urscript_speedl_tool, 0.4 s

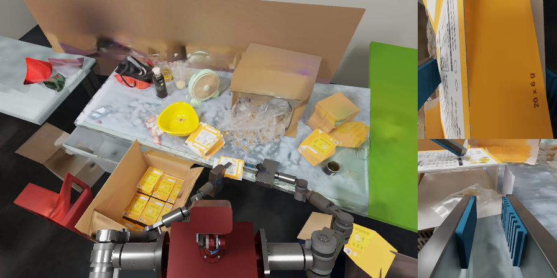R 176 1245 653, -85 27 44, 46 0 89, 21. L 73 1252 636, 54 47 70, -15 87 -47, 74. Camera 1264, -2 83 56, 100 3 0

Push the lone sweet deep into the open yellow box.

speedl(in_tool([0.001, -0.008, 0.012, 0.00, 0.00, 0.00]), a=5) # right
rq_move(186) # right
speedl(in_tool([0.000, 0.000, 0.000, 0.00, 0.00, 0.00]), a=5) # left
rq_move(0) # left
